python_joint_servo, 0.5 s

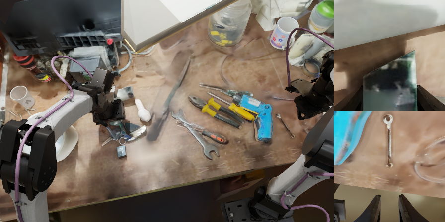R joints -38 103 83 -74 6 -50, 235 -520 124, -12 -3 -99, 21 -98 1, 18. L joints -27 126 91 -44 7 -24, 398 83 23, 12 -21 -97, -9 -98 20, 51. Camera -18 -19 857, 44 -9 -90, -20 -98 0
right.servo_j([-0.670, 1.802, 1.457, -1.295, 0.101, -0.880])
right.gripper.move(0.018)
left.servo_j([-0.473, 2.192, 1.587, -0.761, 0.131, -0.411])
left.gripper.move(0.051)

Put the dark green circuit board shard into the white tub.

right.servo_j([-0.670, 1.802, 1.457, -1.294, 0.101, -0.880])
right.gripper.move(0.019)
left.servo_j([-0.454, 2.063, 1.744, -1.043, 0.133, -0.392])
left.gripper.move(0.010)
